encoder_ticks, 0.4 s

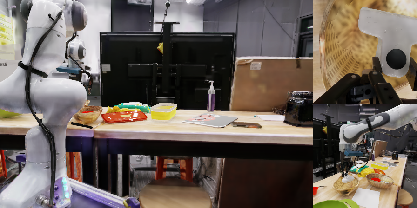R joints 30 13 9 -101 4 116 22, 475 409 96, -6 8 -99, -27 96 9, 33. Camera -390 -577 229, 89 43 -14, 44 -90 2
2392,2201,2152,896,2094,3363,2293,33

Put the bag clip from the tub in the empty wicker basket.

2405,2213,2151,854,2067,3436,2326,0
